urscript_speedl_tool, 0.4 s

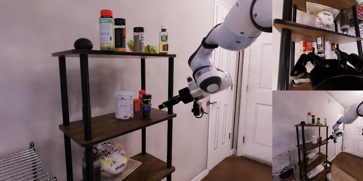R 131 216 899, -83 45 34, -38 -1 -92, 79. Camera 293, 0 15 99, 100 1 0

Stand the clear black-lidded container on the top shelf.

speedl(in_tool([-0.016, -0.002, 0.091, 0.00, 0.00, 0.00]), a=5)
rq_move(21)
